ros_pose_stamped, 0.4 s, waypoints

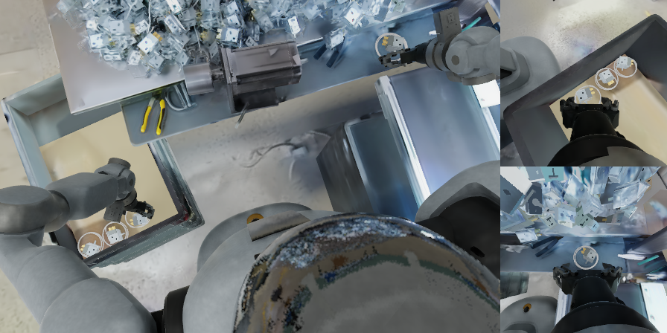R 420 -478 -45, 47 1 -88, 1 -100 0, 101. L 256 367 -374, -25 12 -96, 45 89 0, 82. Camera 85 35 910, 17 -5 -98, -30 -95 0
right_pose: {position: {x: 0.4200, y: -0.4780, z: -0.0447}, orientation: {x: -0.971, y: -0.005, z: -0.241, w: 0.002}}
right_gripper: {position: 0.1012}
left_pose: {position: {x: 0.2556, y: 0.3675, z: -0.3745}, orientation: {x: -0.228, y: -0.964, z: -0.033, w: 0.135}}
left_gripper: {position: 0.0824}

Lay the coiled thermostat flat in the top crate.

right_pose: {position: {x: 0.4298, y: -0.4779, z: -0.0433}, orientation: {x: -0.971, y: -0.007, z: -0.240, w: 0.007}}
right_gripper: {position: 0.1018}
left_pose: {position: {x: 0.2459, y: 0.3725, z: -0.3834}, orientation: {x: -0.229, y: -0.964, z: -0.027, w: 0.132}}
left_gripper: {position: 0.0673}
